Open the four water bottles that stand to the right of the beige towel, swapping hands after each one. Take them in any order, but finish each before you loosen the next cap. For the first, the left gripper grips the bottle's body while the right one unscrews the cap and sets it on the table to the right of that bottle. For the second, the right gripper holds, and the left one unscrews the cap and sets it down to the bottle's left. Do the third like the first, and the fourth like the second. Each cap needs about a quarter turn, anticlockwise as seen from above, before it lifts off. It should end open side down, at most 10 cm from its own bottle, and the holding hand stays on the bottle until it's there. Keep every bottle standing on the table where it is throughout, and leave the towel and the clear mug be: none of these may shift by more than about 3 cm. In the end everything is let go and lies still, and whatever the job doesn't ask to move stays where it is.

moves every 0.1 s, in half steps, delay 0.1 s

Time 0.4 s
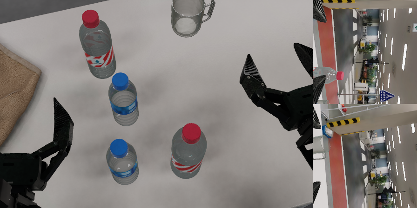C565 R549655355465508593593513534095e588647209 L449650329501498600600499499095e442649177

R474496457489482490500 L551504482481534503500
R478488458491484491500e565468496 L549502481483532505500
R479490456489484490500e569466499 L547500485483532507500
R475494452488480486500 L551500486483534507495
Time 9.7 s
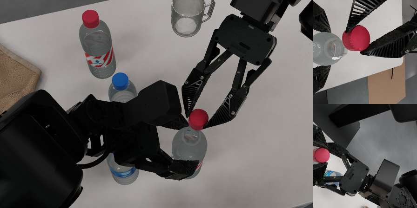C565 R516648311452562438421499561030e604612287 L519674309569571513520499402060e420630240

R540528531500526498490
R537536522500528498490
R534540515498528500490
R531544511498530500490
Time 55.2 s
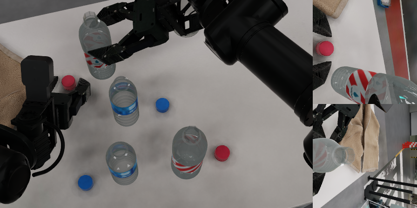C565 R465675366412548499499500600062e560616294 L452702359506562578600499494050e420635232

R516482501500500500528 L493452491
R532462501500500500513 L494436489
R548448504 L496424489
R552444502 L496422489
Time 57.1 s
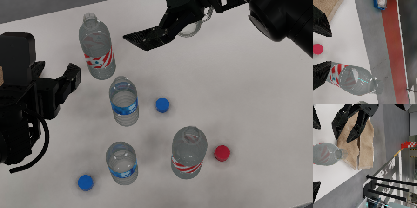C565 R480658366412548499499500600094e582614295 L451677354506562578600499494050e411630229

hold
hold
hold
hold
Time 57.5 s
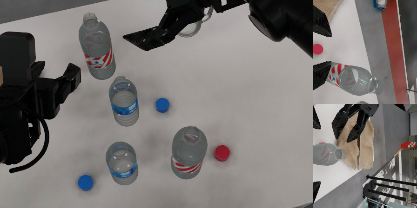C565 R480658366412548499499500600094e582614295 L451677354506562579600499494050e411630229

hold
hold
hold
hold
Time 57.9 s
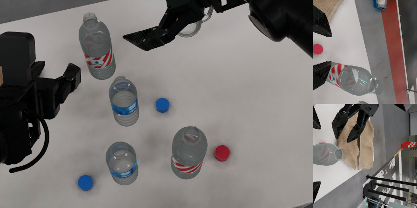C565 R480658366412548499499500600094e582614295 L451677354506562579600499494050e411630229

done
